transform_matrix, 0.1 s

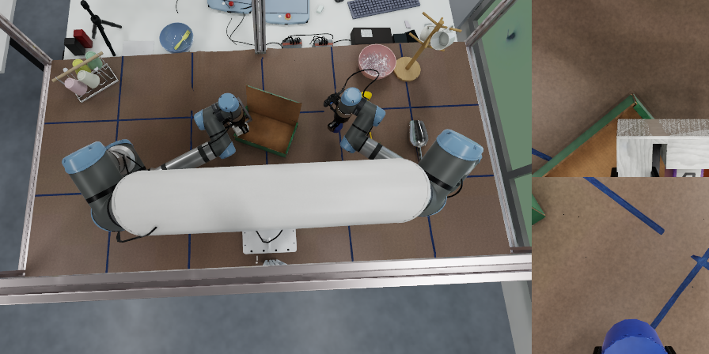R 466 -363 110, -1 -1 -100, 58 -81 0, 57. L 477 108 131, 6 -12 -99, 89 46 0, 31. Camera -148 13 1628, 24 0 -97, -5 -100 -1
right matrix: 0.814 0.580 -0.008 0.466 0.580 -0.815 -0.006 -0.363 -0.010 0.000 -1.000 0.110; gripper: 0.057
left matrix: -0.455 0.888 0.061 0.477 0.880 0.459 -0.120 0.108 -0.134 -0.001 -0.991 0.131; gripper: 0.031

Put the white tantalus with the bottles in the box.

right matrix: 0.899 0.438 -0.003 0.386 0.438 -0.899 -0.005 -0.354 -0.004 0.003 -1.000 0.116; gripper: 0.017
left matrix: -0.758 0.644 0.102 0.485 0.638 0.765 -0.087 0.020 -0.134 -0.001 -0.991 0.129; gripper: 0.000
